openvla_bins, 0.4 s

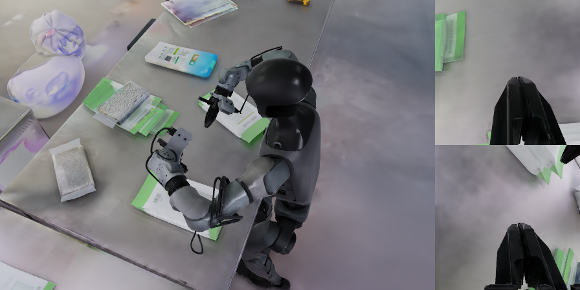R -36 -70 1099, -42 90 13, -80 -30 -52, 0. L -118 21 1019, 20 -15 97, 83 56 -9, 0. Camera 950, 0 -59 -81

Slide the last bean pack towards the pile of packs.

137 116 140 124 148 133 0 135 116 141 128 134 125 0
